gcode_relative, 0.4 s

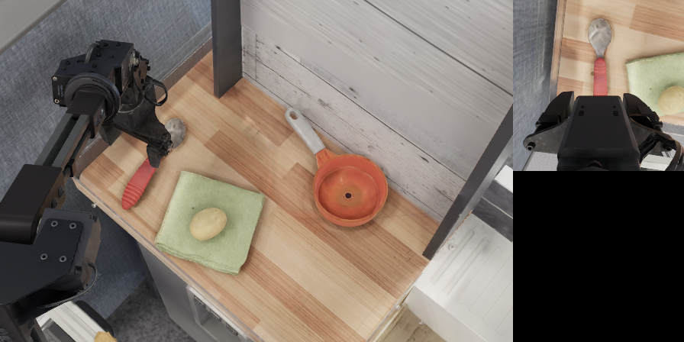R 243 174 84, -4 0 -100, 22 -97 -1, 55. Camera 41 -188 837, 32 29 -90, 66 -75 0

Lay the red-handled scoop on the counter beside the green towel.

G91 G1 X-0.1 Y2.0 Z2.2 A0.1 B-0.2 C0.0 S55.9
